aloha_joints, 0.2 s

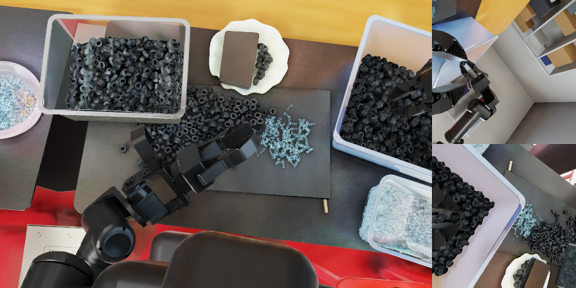R joints -81 -71 85 -91 -20 -9 83, 426 -306 150, -14 42 -90, 91 41 4, 15. L joints 31 18 -11 -138 60 25 -20, 314 -17 204, 59 -79 18, -58 -25 77, 36. Camera 156 27 1007, 17 2 -99, 12 -99 0
[0.544, 0.316, -0.200, -2.415, 1.045, 0.440, -0.351, 0.38, -1.417, -1.237, 1.490, -1.590, -0.356, -0.155, 1.448, 0.16]

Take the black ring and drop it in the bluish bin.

[0.544, 0.316, -0.200, -2.415, 1.045, 0.440, -0.351, 0.38, -1.390, -1.207, 1.509, -1.538, -0.329, -0.183, 1.429, 0.09]
